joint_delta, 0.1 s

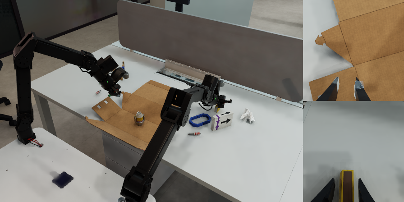R joints 4 153 131 -17 10 -10, 690 -282 35, 76 -11 -63, 5 -97 24, 30. L joints -29 102 71 -30 -9 -9, 392 119 98, 49 -11 -86, -29 -96 -5, 22. Camera -411 -663 833, 67 48 -57, 58 -81 0

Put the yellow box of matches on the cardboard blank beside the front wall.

R500499494509497501488 L547468428587493500499
